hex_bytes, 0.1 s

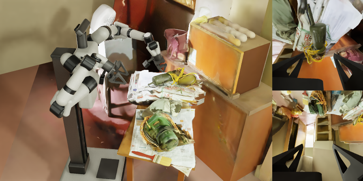R -58 814 1306, 79 60 -9, 9 2 100, 89. L 173 1018 1780, 29 92 26, -34 -16 93, 89. Camera 1276, 0 56 83, 100 0 0

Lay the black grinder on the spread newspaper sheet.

80080080080080080002280D7FD80A7FA7FC7FF026
